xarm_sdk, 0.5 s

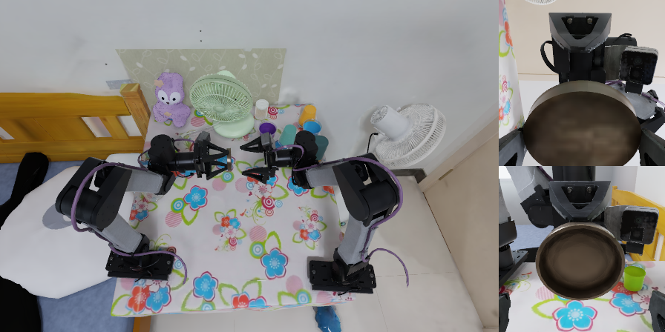R 282 8 212, -12 99 0, 99 12 -2, 88. L 275 70 216, 12 -99 -1, 2 0 100, 71. Camera -175 -13 909, 53 1 -85, 6 -100 3
right.set_servo_cartesian([281.7, 7.8, 212.4, -87.8, -89.1, 4.8])
right.set_gripper_position(836)
left.set_servo_cartesian([274.8, 69.7, 215.8, 90.4, 0.9, 7.1])
left.set_gripper_position(673)

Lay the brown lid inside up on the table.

right.set_servo_cartesian([281.6, 7.8, 212.5, -85.8, -89.2, 2.8])
right.set_gripper_position(850)
left.set_servo_cartesian([280.4, 40.3, 210.9, 90.4, 1.0, 7.5])
left.set_gripper_position(290)
